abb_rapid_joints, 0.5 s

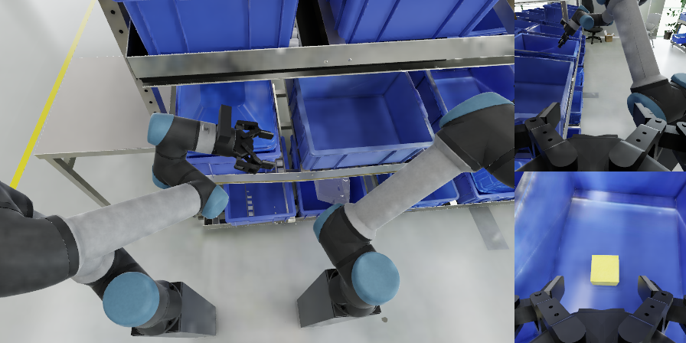R joints -248 -48 72 -124 -49 -75, 562 -907 163, 66 12 -74, 18 -98 0, 84. L joints -225 -93 133 -190 -134 21, 315 -68 346, -5 -93 -35, -100 5 0, 85. Camera -110 -1 964, 51 -3 -86, -8 -100 -1
T_ROB_R: MoveAbsJ [-248.4,-47.9,72.1,-123.9,-48.9,-75.0], vmax, fine, tool0;
T_ROB_R: g_MoveTo 84.5;
T_ROB_L: MoveAbsJ [-225.3,-93.0,132.9,-190.5,-133.7,21.4], vmax, fine, tool0;
T_ROB_L: g_MoveTo 84.7;

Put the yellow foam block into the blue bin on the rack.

T_ROB_R: MoveAbsJ [-248.6,-48.4,72.3,-123.9,-48.8,-75.0], vmax, fine, tool0;
T_ROB_L: g_MoveTo 85.0;
